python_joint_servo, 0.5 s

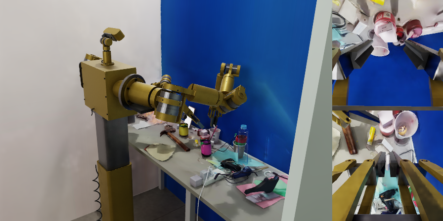R joints -21 64 57 -69 56 113 -31, 523 -228 173, 7 19 -98, 94 -35 0, 8. L joints 22 115 114 46 8 -81 -31, 537 -95 118, 62 -21 -75, 31 95 0, 62. Camera -727 -1442 890, 55 76 -34, 81 -59 0
right.servo_j([-0.364, 1.109, 0.990, -1.202, 0.974, 1.970, -0.536])
right.gripper.move(0.008)
left.servo_j([0.384, 2.001, 1.991, 0.805, 0.143, -1.413, -0.549])
left.gripper.move(0.062)

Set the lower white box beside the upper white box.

right.servo_j([-0.365, 1.113, 0.991, -1.204, 0.973, 1.970, -0.528])
right.gripper.move(0.000)
left.servo_j([0.346, 1.991, 2.033, 0.598, 0.090, -1.235, -0.583])
left.gripper.move(0.064)
